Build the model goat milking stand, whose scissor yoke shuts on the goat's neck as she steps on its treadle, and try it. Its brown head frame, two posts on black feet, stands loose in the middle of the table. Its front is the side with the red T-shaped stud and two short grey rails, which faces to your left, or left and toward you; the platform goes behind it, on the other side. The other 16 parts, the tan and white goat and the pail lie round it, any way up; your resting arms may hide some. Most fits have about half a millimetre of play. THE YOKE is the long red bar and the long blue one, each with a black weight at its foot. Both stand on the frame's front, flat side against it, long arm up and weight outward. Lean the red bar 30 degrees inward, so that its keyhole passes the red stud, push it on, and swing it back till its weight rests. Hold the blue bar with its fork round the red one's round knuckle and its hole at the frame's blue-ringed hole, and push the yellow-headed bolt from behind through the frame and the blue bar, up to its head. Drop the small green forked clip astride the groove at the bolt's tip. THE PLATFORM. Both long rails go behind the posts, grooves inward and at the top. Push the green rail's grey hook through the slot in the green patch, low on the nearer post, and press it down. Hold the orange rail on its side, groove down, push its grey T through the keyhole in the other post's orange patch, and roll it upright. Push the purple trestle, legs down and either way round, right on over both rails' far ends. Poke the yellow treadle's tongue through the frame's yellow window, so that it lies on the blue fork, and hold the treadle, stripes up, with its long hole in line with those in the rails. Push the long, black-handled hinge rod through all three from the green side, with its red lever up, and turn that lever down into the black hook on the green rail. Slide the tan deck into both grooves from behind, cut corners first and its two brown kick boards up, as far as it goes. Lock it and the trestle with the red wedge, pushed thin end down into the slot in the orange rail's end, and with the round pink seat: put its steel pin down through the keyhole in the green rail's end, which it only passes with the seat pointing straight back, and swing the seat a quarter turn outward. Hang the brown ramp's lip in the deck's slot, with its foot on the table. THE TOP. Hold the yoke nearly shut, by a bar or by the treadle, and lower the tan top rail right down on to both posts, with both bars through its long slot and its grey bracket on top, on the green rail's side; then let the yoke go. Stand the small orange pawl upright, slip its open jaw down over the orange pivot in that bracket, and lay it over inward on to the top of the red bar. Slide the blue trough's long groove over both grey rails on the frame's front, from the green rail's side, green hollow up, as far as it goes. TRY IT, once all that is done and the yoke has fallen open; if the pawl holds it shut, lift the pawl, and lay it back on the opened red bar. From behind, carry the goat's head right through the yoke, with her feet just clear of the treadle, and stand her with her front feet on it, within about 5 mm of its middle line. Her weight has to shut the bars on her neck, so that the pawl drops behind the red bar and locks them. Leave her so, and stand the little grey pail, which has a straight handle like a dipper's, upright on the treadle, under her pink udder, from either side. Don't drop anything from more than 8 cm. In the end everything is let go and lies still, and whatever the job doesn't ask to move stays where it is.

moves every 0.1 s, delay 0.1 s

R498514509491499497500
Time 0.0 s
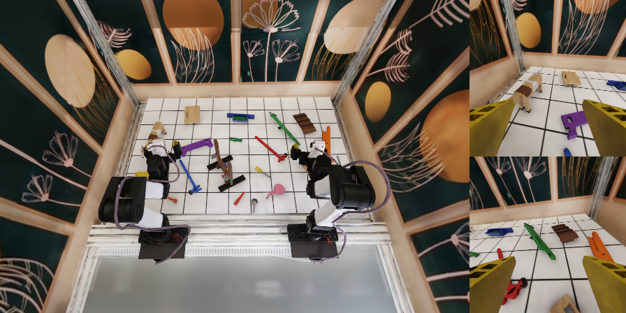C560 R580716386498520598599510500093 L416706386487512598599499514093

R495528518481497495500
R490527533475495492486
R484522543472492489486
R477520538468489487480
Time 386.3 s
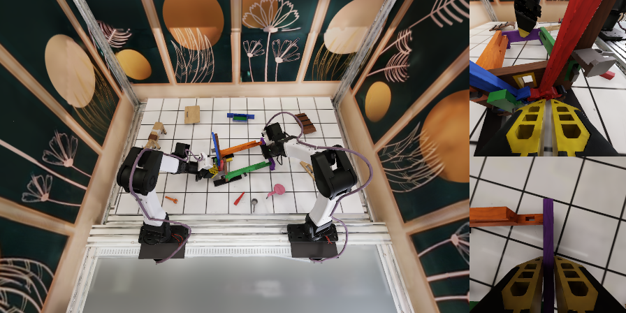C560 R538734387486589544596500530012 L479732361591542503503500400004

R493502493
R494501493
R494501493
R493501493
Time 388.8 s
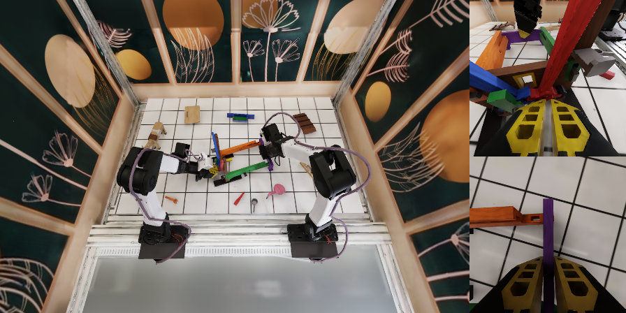C560 R536734386488589544596499528012 L479732361591542503503500400004

R502500501501500499509
R503497508504502499500
R503496510505502499500
R503496509505502499500
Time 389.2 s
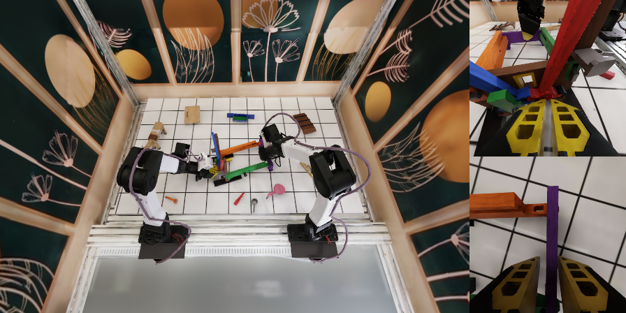C560 R536735383487591540595501530023 L479732361591542503503500400004

R503497508504502499500
R503498506503502499500
R505494502501502498500
R507491497499502497500
R507475494497500496500
R506460491496497496500
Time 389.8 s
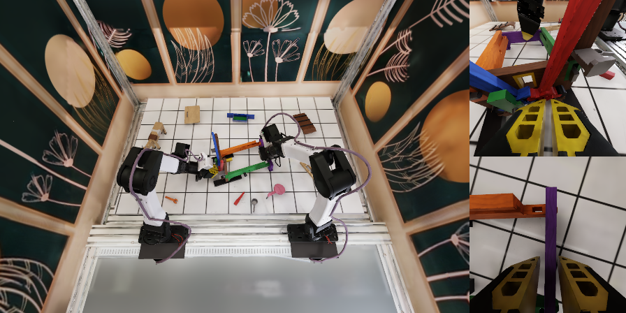C560 R536735384487591540596500529023 L479732361591542503503500400004

R503451492495487495500
R501451491494478495500
R502462487489467495500
R503473483484459496500
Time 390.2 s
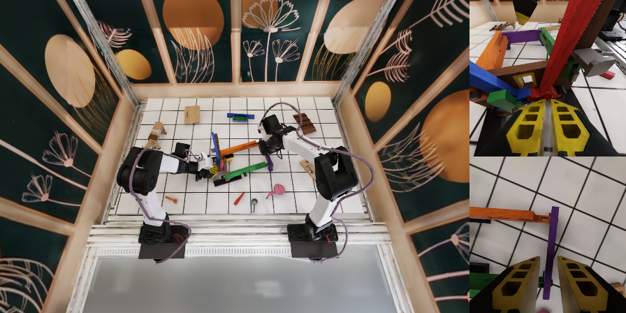C560 R536724384488592537592496538023 L479732361591542503503500400004

R506485483483453498508
R506496481482450500508
R506503477482448504511
R504500477484447508507
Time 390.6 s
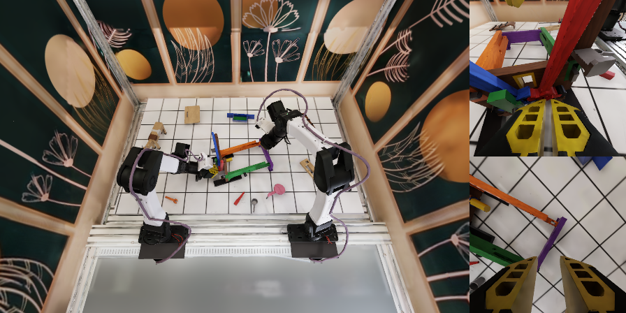C560 R536715387478595521566498575032 L479732361591542503503500400004

R502496479488447514510
R501494480491447518507
R500496482495449523500
R500497485497450526500
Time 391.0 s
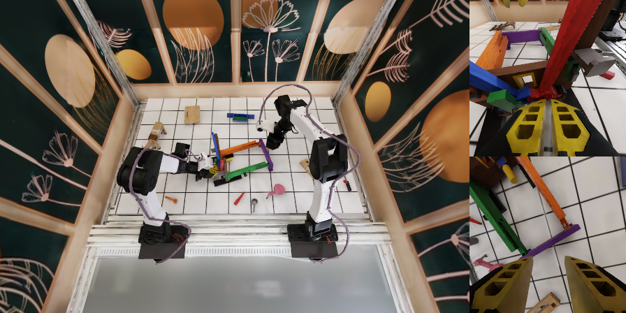C560 R537716388465594501521507598043 L479732361591542503503500400004

R502503490502454528500
R503507495506458528500
R504514491501472522500
R503517489497485515500
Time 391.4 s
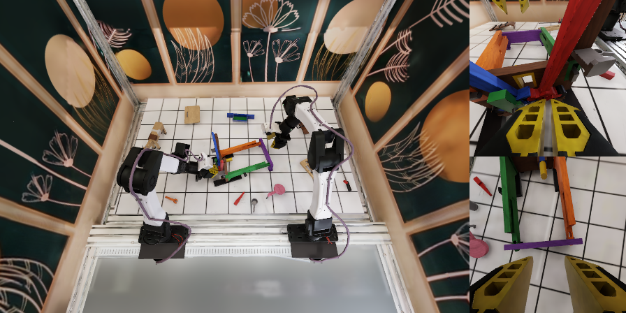C560 R539720391450586488476500597043 L479732361591542503503500400004

R500509487494494510500
R498503486493498507500
R498500488492500506500
R499500488492501505500
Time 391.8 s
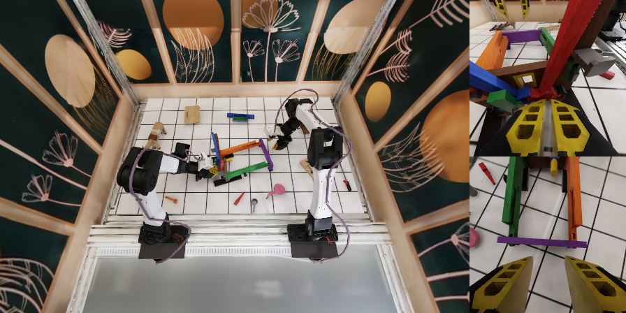C560 R539723391446583485466495594043 L479732361591542503503500400004

R499501488491501505500
R499501488491502505500
R499501488491502504500
R500499489492502503500
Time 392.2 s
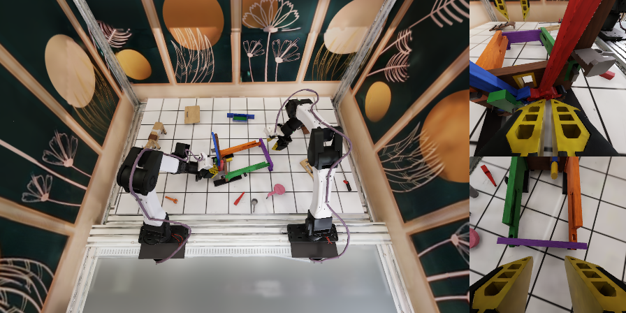C560 R539724390444581484466496594043 L479732361591542503503500400004

R500499490494501501500
R500499493496500500500
R500500496
hold
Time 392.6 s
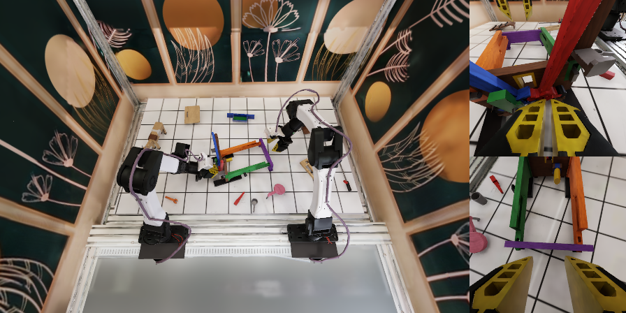C560 R539723388442579480467500595043 L479732361591542503503500400004

hold
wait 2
R501508505503501500500
R501516509506501499500
R502522509506502499500
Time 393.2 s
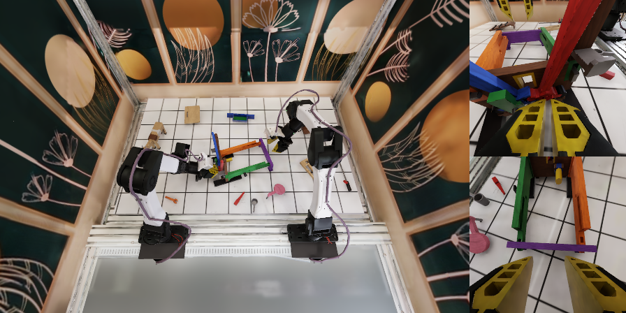C560 R539724387442579479467502595043 L479732361591542503503500400004

R502522512507502499500
R501521513507502499500
R501521513507502499500
R501523511505502499500
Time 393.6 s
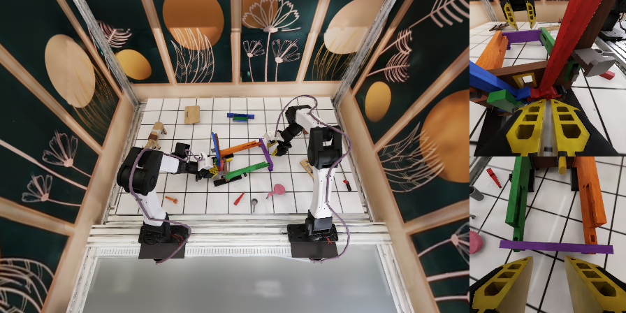C560 R539730386442579479468502595043 L479732361591542503503500400004

R500524509504501499500
R500517509504502499500
R500510509504502499500
R497504509505502499500
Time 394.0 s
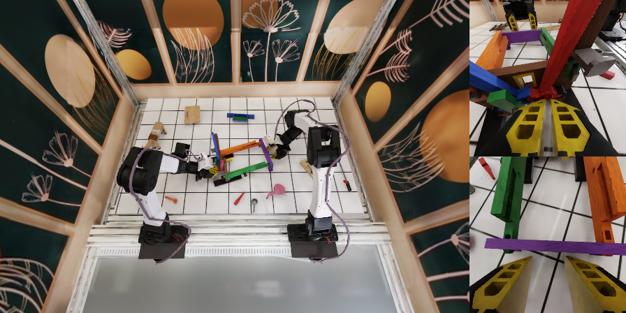C560 R539736385443579478468503595043 L479732361591542503503500400004

R494502509505502499500
R491502508505502499500
R490501507505502500500
R486499506505501500500
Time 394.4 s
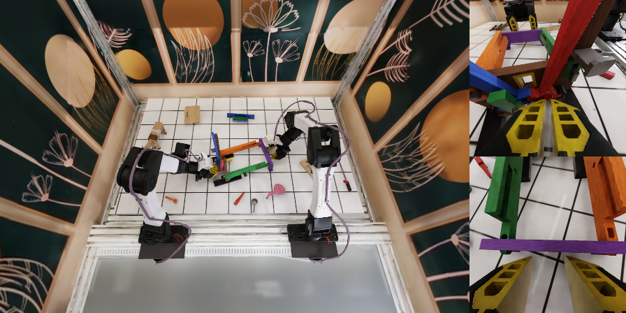C560 R539737385443579479470504595043 L479732361591542503503500400004

R482498505506500500500
R480496505506500500500
R480495504506500500500
R483493505506500501500
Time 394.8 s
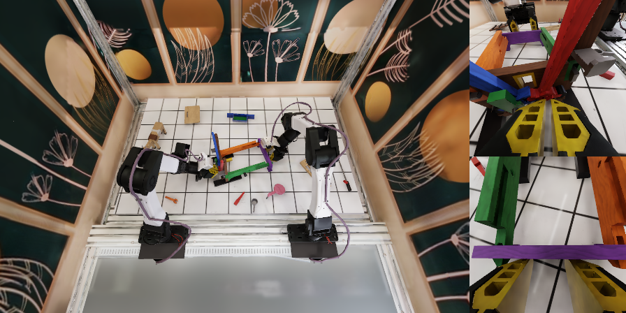C560 R536739384443579477470506595043 L479732361591542503503500400004

R485492506507500501500
R487490506507500501500
R487490506507500501500
R488489507508499502500
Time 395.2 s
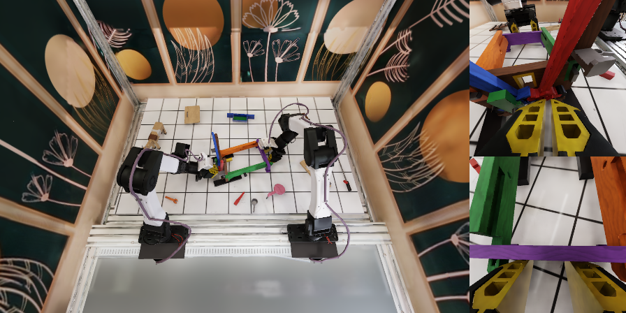C560 R534740383444579477470507595043 L479732361591542503503500400004

R489488508508499502500
R491487508508500502500
R491487508508500502500
R491487508508500502500
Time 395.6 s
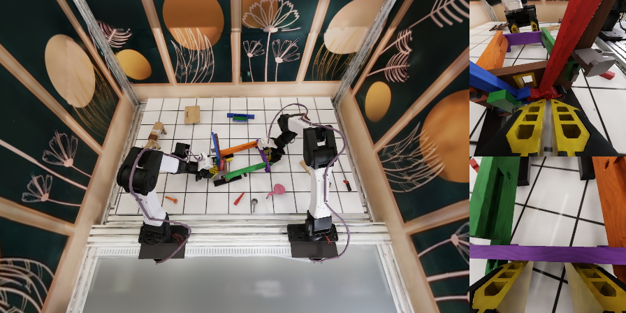C560 R533741382444579476470507595043 L479732361591542503503500400004

R491486509508499502500
R492486509508499501500
R494488508506500501500
R497492506504500501500
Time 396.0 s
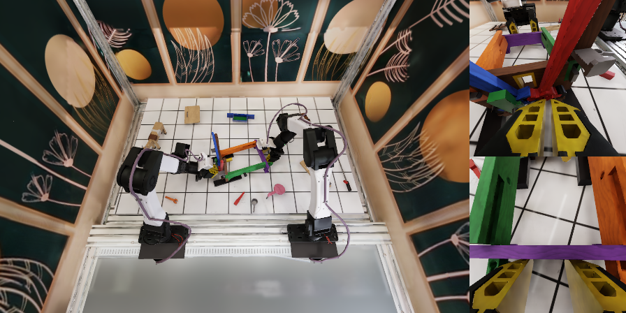C560 R532739383443580479469503595043 L479732361591542503503500400004

R499497504
R499500502
hold
hold
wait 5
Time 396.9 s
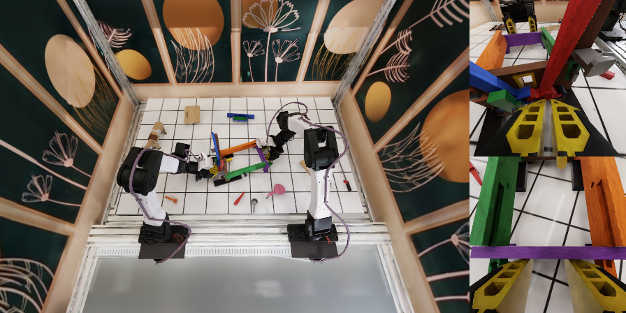C560 R531737385443580481469500595043 L480732361591542503503500400004

hold
R500502499
R500502499
R504501498
R508499497499498500500
R509490496498499499500
R510481495497499499500
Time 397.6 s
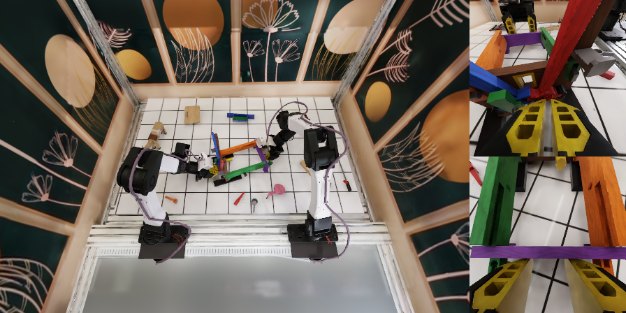C560 R531736385443580482469499595043 L480732361591542503503500400004

R510474493495500499500
R511470491495500499500
R511468494497501499500
R511467497499501500500
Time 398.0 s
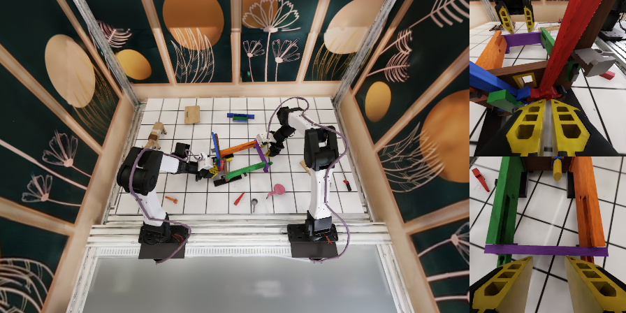C560 R531731387443580481467499594043 L480732361591542503503500400004

R511473497
R512481495
R512489492497501499500
R512492492497501498500
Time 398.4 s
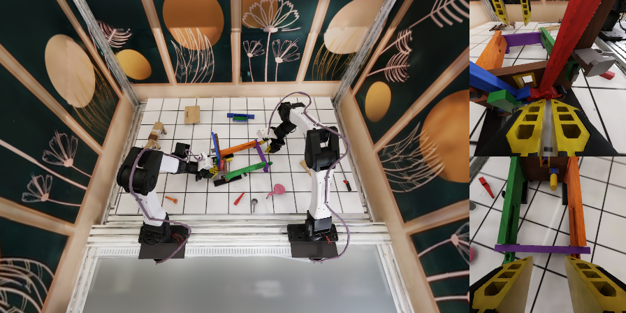C560 R531725388442580483467497594043 L480732361591542503503500400004

R512492493498501498500
R511492494
R510493495
R507496496
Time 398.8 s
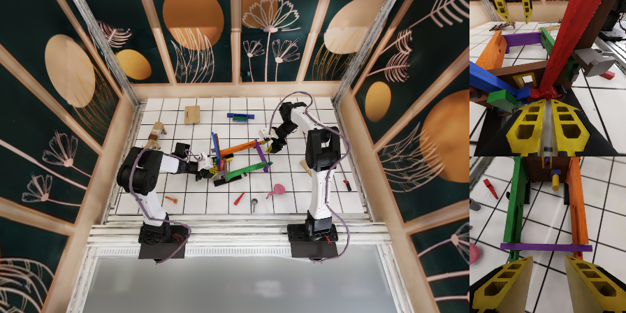C560 R532724387442580482468498595043 L480732361591542503503500400004

R504500497
R502503498
R502504499
R502504499
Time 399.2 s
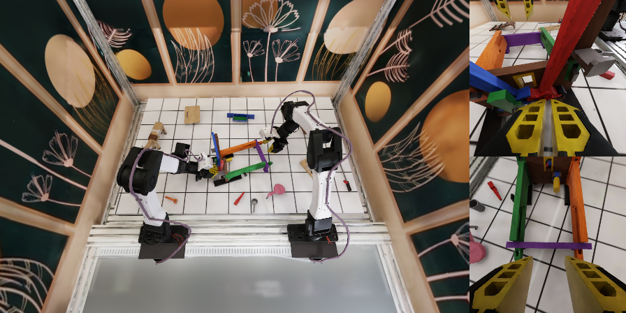C560 R533722386442580482468498595043 L480732361591542503503500400004

R502504500
R501503500
R501503500
R500503500
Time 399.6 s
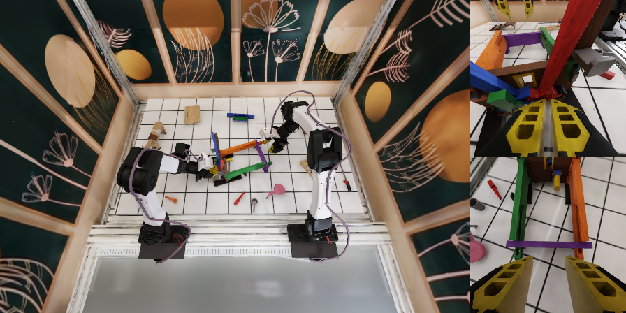C560 R533722386443580482468498595043 L480732361591542503503500400004

R500502499
R500502499
R500502499
hold
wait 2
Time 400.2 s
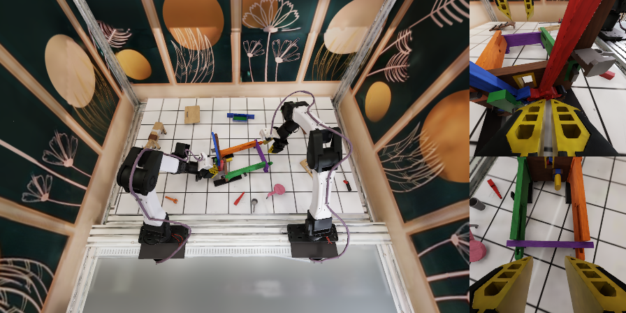C560 R534723386443580482468499595043 L480732361591542503503500400004

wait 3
R500486497497501500500 L493498493499502500500
R501471493494502499500 L487497486498504500500
R514455500497509499500 L475490487499504500500
R526444508501516499500 L466480492502503499500
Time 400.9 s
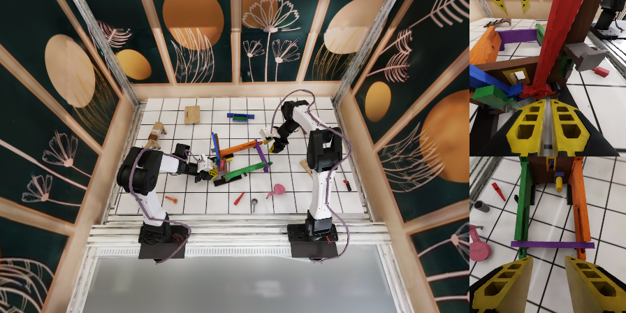C560 R534720385444580480468501595043 L478734358590543499501497400004

R550453508503528498500 L464475500502500500500
R566462508506537498500 L467476501501500502500
R573474496504542498494 L460470502493495506513
R573483494504544498494 L449463506487490511513
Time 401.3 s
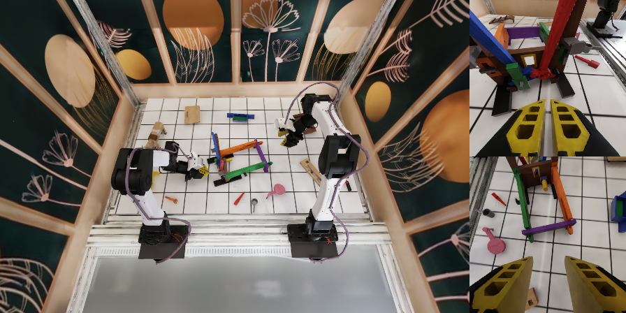C560 R551706385442581498496499600042 L467730359589546500503495400007

R570488491505544499494 L438454507480481517529
R569490488506545499500 L436449502474475521523
R568493483507545499500 L436452496474468523531
R566495480508545499500 L435457494475463524520
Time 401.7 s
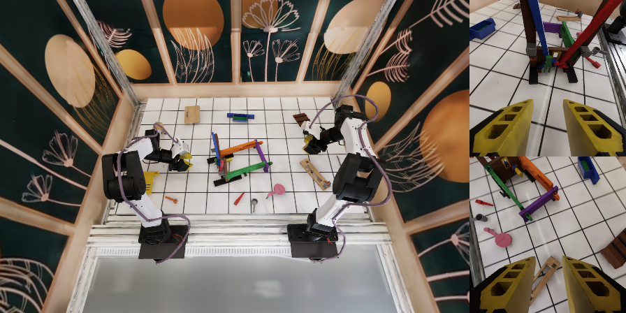C560 R575704375448582525542499591035 L449717368580559511524486404044

R563500477509545499495 L433468490478458523528
R562504476509545499495 L431475489481455521519
R561510474511544498500 L430486483484454520526
R562513473512543498500 L428492481487453520516
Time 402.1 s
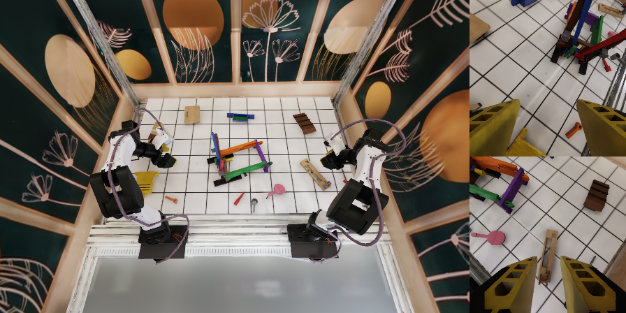C560 R594706360466581548580498560031 L429707368557578527562480424081

R562518472512539496500 L426502477489453520508
R562520472513536494500 L425512474490453520500
R562524474513529492500 L427527472492454519500
R562526474513525491500 L428535474495456519500
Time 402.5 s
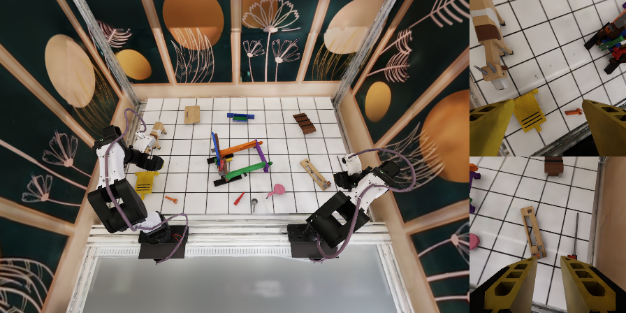C560 R611716344492579561598496518031 L408709361528589535591486461092

R559527479512518491500 L440542480497464517500
R555531483510512491500 L451544487499472514500
R535529495507506495500 L471537493500483510500
R519524504506502498500 L484531495499491505500
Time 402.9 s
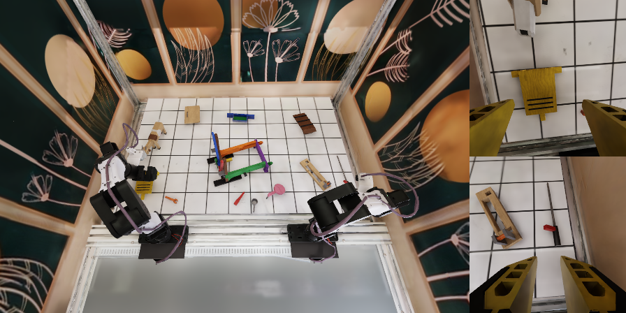C560 R625730331508577563600497492031 L395725352509595531600493493092

R512509510506499496500 L488518500500494504500
R512500511506498496500 L488509502501496504500
R512495510506498495500 L488502502502496505500
R510495510505498496500 L489500502502496505500
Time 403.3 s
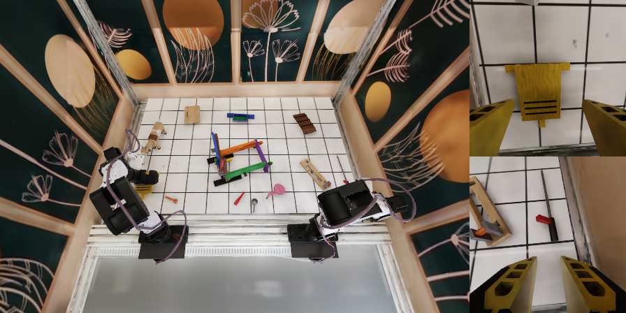C560 R626735331508577563599498490031 L394731351508595530600493496092

R510495510505499496500 L490501500501496505500
R509495509505499497500 L490501499501497504500
R508495508504499497500 L491500499501497504500
R506496506503499498500 L493499500501498503500
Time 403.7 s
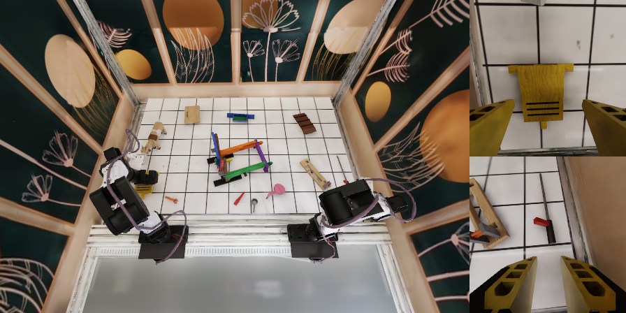C560 R627735332509576565599496491031 L393731351505595530600495497092

R505496504 L496498500
R503497503 L498498500
R502497502 L499498500
R502497501 L500498500
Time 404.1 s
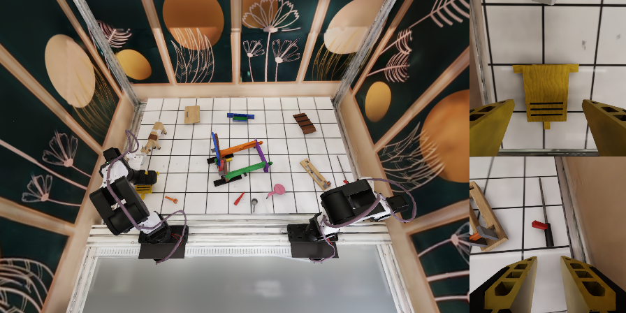C560 R628735333509574567600495491031 L392731351503595531600497499092

R502498500 L500498500
hold
hold
hold
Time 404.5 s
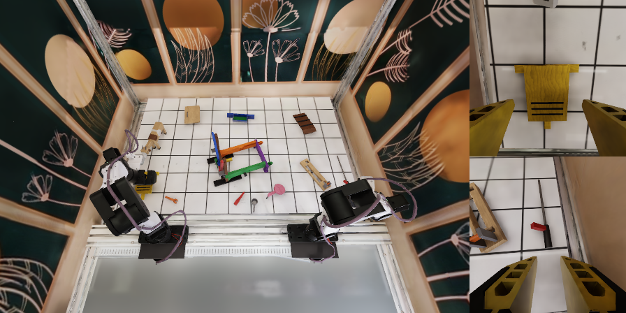C560 R629734333510574567599495491031 L391731351502595531600498499092

hold
R505504507502501499500
R510507514503502499500
R508513518503501500500
R504517518503501501500
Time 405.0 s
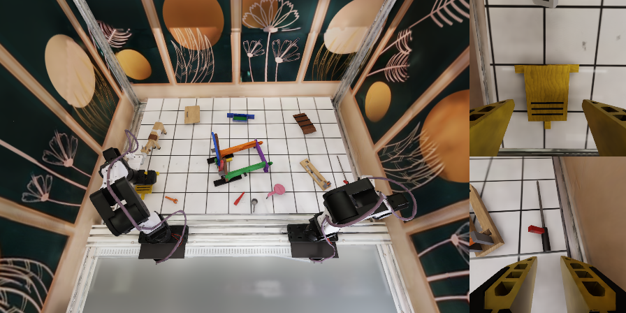C560 R630735336510573568599495491031 L391731351502595531600498499092

R501516512502501501500
R498514507500501501500
R496513504
R495513504
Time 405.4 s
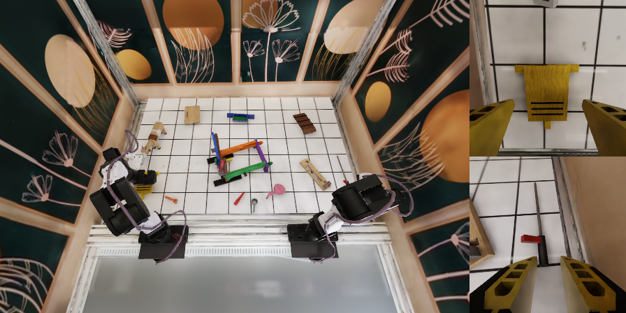C560 R631738340509571569600496492031 L391731351502595531600498499093

R493514501499501502500
R492514499498500503500
R493512497498501502500
R493510497
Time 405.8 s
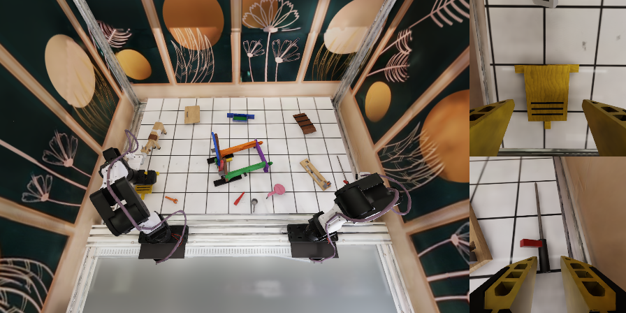C560 R631740342507571570600497492031 L391731351502595531600498499093

R494508497
R494508496
R494508496
R495507496
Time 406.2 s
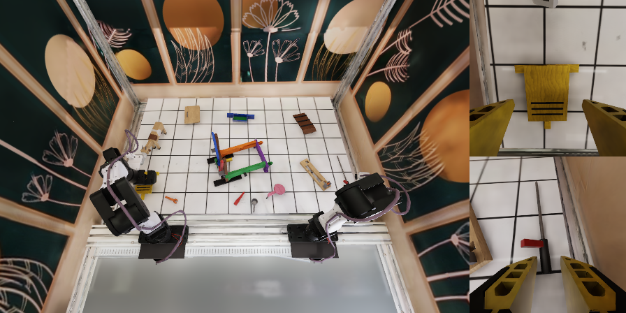C560 R630741342507571570600498492031 L391731351502595531600498499093

R498505498
R501503498
R501502498
R501502498
